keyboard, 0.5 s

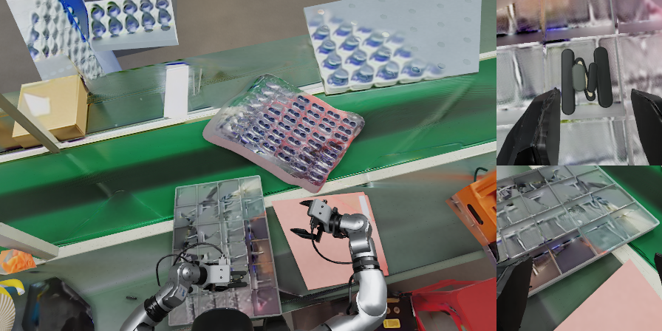R 133 926 293, -80 50 32, 37 1 93, 80. L -80 1053 140, 64 76 3, 2 3 -100, 45. Camera 1138, -1 90 45, 100 1 0

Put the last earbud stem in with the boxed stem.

L> a2 r4 w1 i1 z5
